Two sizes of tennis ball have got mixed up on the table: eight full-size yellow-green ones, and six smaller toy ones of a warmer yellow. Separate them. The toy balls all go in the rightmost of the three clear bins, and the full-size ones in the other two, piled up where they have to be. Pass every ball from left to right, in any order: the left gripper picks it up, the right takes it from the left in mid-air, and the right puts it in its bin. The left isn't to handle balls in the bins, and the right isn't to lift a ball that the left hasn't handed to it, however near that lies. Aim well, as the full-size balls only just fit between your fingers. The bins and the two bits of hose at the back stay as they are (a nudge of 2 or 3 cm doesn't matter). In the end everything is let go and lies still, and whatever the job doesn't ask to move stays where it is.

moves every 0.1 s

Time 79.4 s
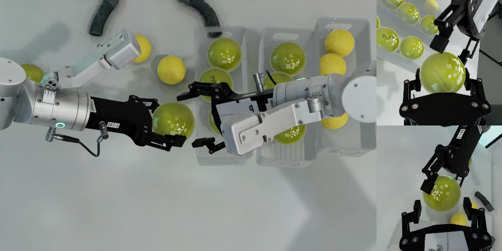C573 R498667300414552501471450582068e593616234 L492674301586551502531451418062e403629230

R482511501
R485511500
R488510500
R493507500
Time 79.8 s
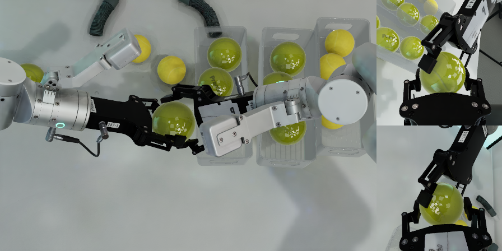C573 R492670300414551500471450582068e590618236 L492674301586551502531451418062e403629230

R496504500
R499503500499500500480
R500502500499500500480
R500501500500500500485
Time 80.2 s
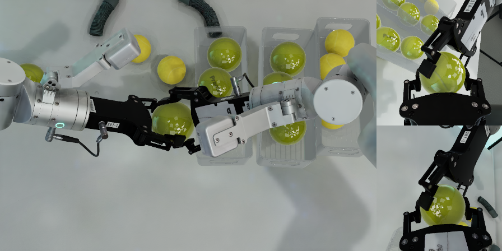C573 R491671300414551500470451582063e589618236 L492674301586551502531451418062e403629230

R501501500500500500486
R501501500500500500486 L500499500500500500514
L500499500500500500509
R506500503500501499490 L493495500500500501507
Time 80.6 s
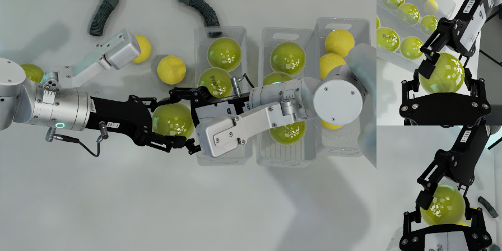C573 R491671300414551500470451582063e589618236 L492674301586551502531451418069e402628229

R512499505 L486492500
R528499512500505495490 L466491505502496506500
R539499517500508491490 L450494509504492511500
R550500519500510487490 L437503517506489513500
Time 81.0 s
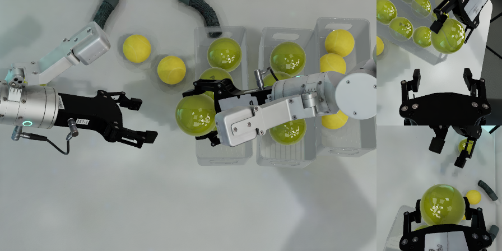C573 R503672305420559506472454585063e593615234 L478671303580559509541457419070e396624225

R554501519499512485490 L434513520507489514500
R557502520499512485490e517490488 L433521521506489514500
R557502519500511485490e514493490 L434521521505490513500
R557503520500512486490 L433523523505490513500
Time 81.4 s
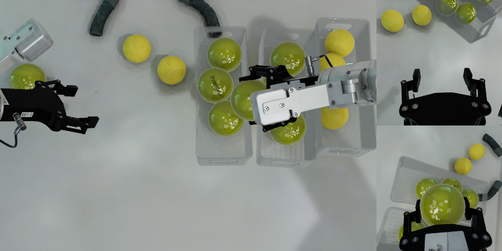C573 R525675312437576517477461589063e598611231 L452679312566571525558473423070e391622220

R558505520500512486490 L432523523505490513500
R549513517500511487490 L433524523505489513500e497506495
R540519514500510489490 L433525524505489513500e500508498
R523519507500506493490 L444529524504490511500
